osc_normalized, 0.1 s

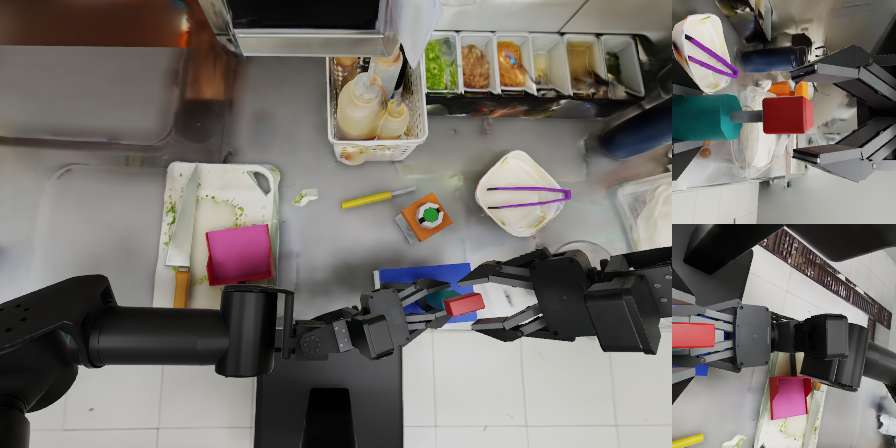R 254 -188 287, -18 68 -71, 97 26 0, 47. L 249 -176 188, 25 -96 -14, -97 -26 1, 30. Camera 293 -6 707, 14 -1 -99, 0 -100 1

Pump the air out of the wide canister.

[-0.004, 0.014, -0.013, 0.000, 0.000, 0.000, 0.13, 0.000, 0.000, 0.000, 0.000, 0.000, 0.000, 0.65]
